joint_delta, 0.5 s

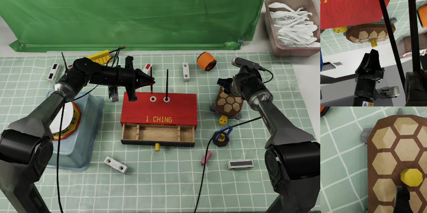R joints 7 108 -79 -16 43 39, 451 -282 103, 40 -14 -91, -37 -93 -1, 38. L joints -14 112 -90 -62 56 -77, 432 24 187, 22 -79 -57, 97 13 21, 5. Camera 6 -30 848, 45 2 -89, 2 -100 -2

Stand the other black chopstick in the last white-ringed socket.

R500500500500500500501 L512517479484523382495
